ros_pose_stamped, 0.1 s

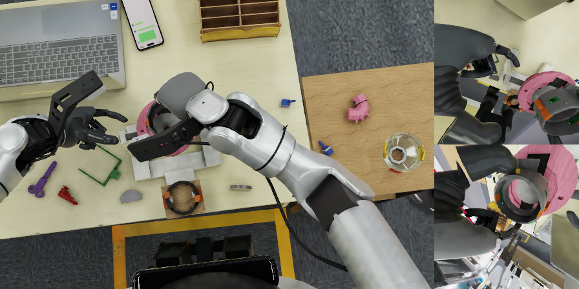R 413 16 229, -1 10 -99, 96 26 2, 83, tips 79 57 137, 79 153 144, 46 91 76, 21 106 83, 1 113 79. L 403 136 201, -47 -84 -26, -57 7 82, 98, tips 69 -54 120, 64 -175 124, 32 -104 59, 13 -114 66, -8 -116 61. Camera 140 -43 1233, 20 -2 -98, -12 -99 0
right_pose: {position: {x: 0.4125, y: 0.0164, z: 0.2287}, orientation: {x: -0.606, y: -0.794, z: -0.038, w: 0.036}}
right_gripper: {position: 0.0827}
right_thumb: {thumb_x: 0.0787, thumb_y: 0.0575, thumb_z: 0.1368}
right_index: {index_x: 0.0795, index_y: 0.1535, index_z: 0.1436}
right_middle: {middle_x: 0.0458, middle_y: 0.0906, middle_z: 0.0756}
right_ring: {ring_x: 0.0207, ring_y: 0.1058, ring_z: 0.0831}
right_little: {little_x: 0.0010, little_y: 0.1133, little_z: 0.0787}
left_pose: {position: {x: 0.4033, y: 0.1359, z: 0.2011}, orientation: {x: 0.683, y: -0.406, z: 0.013, w: 0.607}}
left_gripper: {position: 0.0984}
left_thumb: {thumb_x: 0.0687, thumb_y: -0.0544, thumb_z: 0.1203}
left_index: {index_x: 0.0643, index_y: -0.1751, index_z: 0.1243}
left_middle: {middle_x: 0.0319, middle_y: -0.1037, middle_z: 0.0591}
left_ring: {ring_x: 0.0129, ring_y: -0.1137, ring_z: 0.0662}
left_little: {little_x: -0.0082, little_y: -0.1156, little_z: 0.0611}

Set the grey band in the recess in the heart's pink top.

right_pose: {position: {x: 0.4096, y: 0.0236, z: 0.2169}, orientation: {x: -0.603, y: -0.796, z: -0.033, w: 0.041}}
right_gripper: {position: 0.0409}
right_thumb: {thumb_x: 0.0788, thumb_y: 0.0573, thumb_z: 0.1369}
right_index: {index_x: 0.0794, index_y: 0.1534, index_z: 0.1437}
left_pose: {position: {x: 0.4187, y: 0.1315, z: 0.1994}, orientation: {x: 0.684, y: -0.420, z: 0.016, w: 0.595}}
left_gripper: {position: 0.0975}
left_thumb: {thumb_x: 0.0687, thumb_y: -0.0541, thumb_z: 0.1203}
left_index: {index_x: 0.0645, index_y: -0.1757, index_z: 0.1241}
